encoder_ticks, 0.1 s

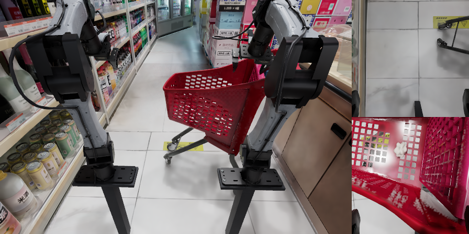R joints -4 76 95 -83 -3 2, 273 -262 725, 44 2 -90, -9 -99 -6, 98. L joints 12 78 98 -84 5 10, 280 296 733, 45 1 -89, 1 -100 0, 98. Camera -424 -10 971, 83 3 -56, 3 -100 -1
2001,2910,3128,1105,2018,2076,98,2186,2936,3166,1097,2105,2165,98

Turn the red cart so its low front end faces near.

2087,2910,3108,1126,2097,2338,93,2186,2936,3166,1097,2105,2165,98
